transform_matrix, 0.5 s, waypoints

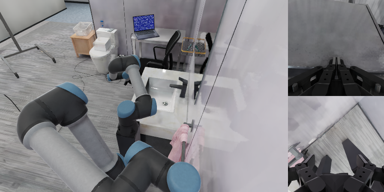R 324 -245 878, -1 0 -100, -64 -77 1, 85. L -113 971 335, 67 1 -74, -2 100 0, 1. Camera 269 -397 1557, -16 70 -69, 97 23 0
right matrix: 0.770 -0.638 -0.014 0.324 -0.638 -0.770 -0.003 -0.245 -0.009 0.011 -1.000 0.878; gripper: 0.085
left matrix: -0.738 -0.021 0.674 -0.113 -0.016 1.000 0.013 0.971 -0.675 -0.002 -0.738 0.335; gripper: 0.001

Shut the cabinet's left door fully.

left matrix: -0.737 0.000 0.676 -0.101 -0.001 1.000 -0.001 0.958 -0.676 -0.002 -0.737 0.337; gripper: 0.000
